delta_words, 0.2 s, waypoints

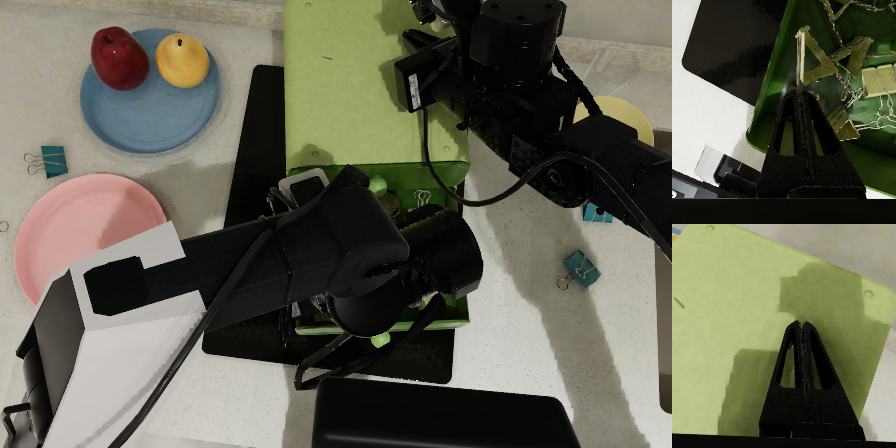R 82 522 352, -38 50 78, 90 0 44, 0. L -18 588 118, -20 94 28, 93 9 36, 2. Camera 760, 0 96 28, 100 0 0

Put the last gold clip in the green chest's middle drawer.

R near 1 tipnear 1 L right 6 down 1 near 2 ccw 1 close 2
